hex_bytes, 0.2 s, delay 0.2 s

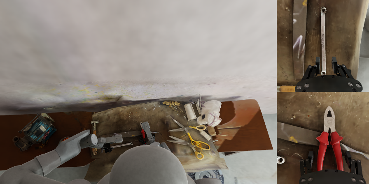R 52 1332 277, -18 85 50, 94 0 34, 69. L -175 1269 208, 35 93 7, 18 0 -98, 26. Camera 1352, 0 91 42, 100 0 0

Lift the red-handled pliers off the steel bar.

7FC7FD8008018028000007FE7FF8048008008009B9
